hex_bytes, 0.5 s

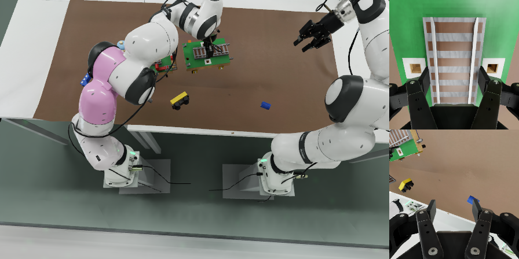R 464 779 623, -54 82 -17, 84 53 -14, 58. L 75 959 729, -1 100 2, -18 -2 98, 67. Camera 1042, 1 95 30, 100 -1 0

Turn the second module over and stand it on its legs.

88D54EA5171683C7975548017F67FD8008008000F7
